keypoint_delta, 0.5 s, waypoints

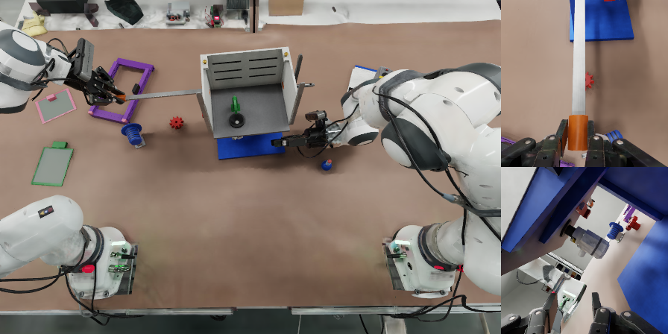R 86 831 398, -98 -6 -18, -15 84 52, 40. L -441 724 515, 50 86 5, 10 0 -100, 22. Camera 935, -1 94 35, 100 1 0

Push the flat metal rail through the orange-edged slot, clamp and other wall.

R500500500501496498499504502 L503494487492505525495504481
